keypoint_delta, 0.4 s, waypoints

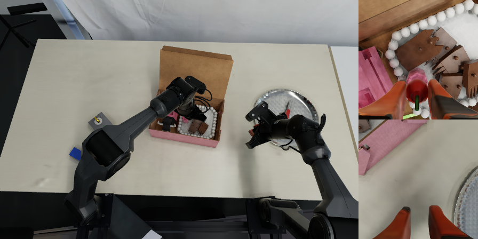R 258 755 258, -24 93 28, 77 0 64, 21. L 25 789 338, 9 99 12, 82 -1 -57, 23. Camera 885, 0 93 37, 100 0 0

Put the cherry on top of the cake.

R500500500498500497504499503 L501523501490502497498502491
